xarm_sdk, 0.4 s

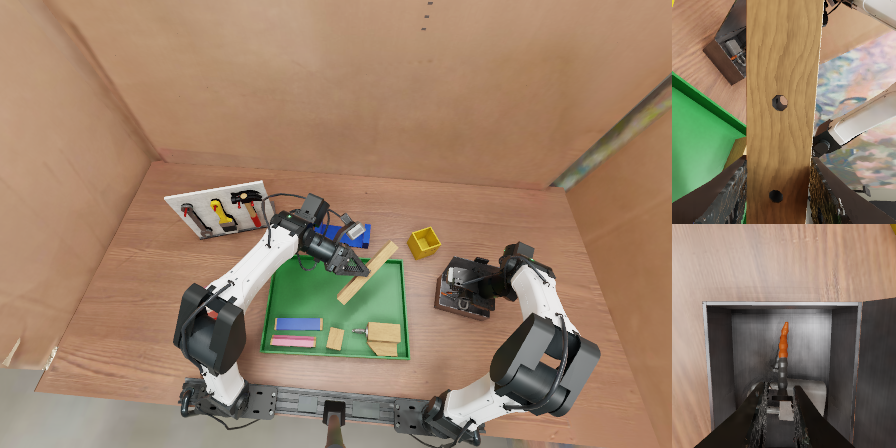R 316 -348 58, 9 26 -96, 98 -19 4, 13. L 305 -42 218, -26 -90 -35, -59 -14 79, 39. Camera 62 10 881, 48 3 -87, 8 -100 1
right.set_servo_cartesian([316.4, -348.1, 57.6, 177.8, -16.0, 79.8])
right.set_gripper_position(114)
left.set_servo_cartesian([305.2, -41.5, 218.5, 114.0, -29.6, -28.5])
left.set_gripper_position(338)

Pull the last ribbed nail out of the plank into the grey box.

right.set_servo_cartesian([310.1, -350.0, 44.3, 179.9, -14.9, 79.2])
right.set_gripper_position(86)
left.set_servo_cartesian([305.2, -41.5, 218.4, 114.0, -29.7, -28.6])
left.set_gripper_position(0)
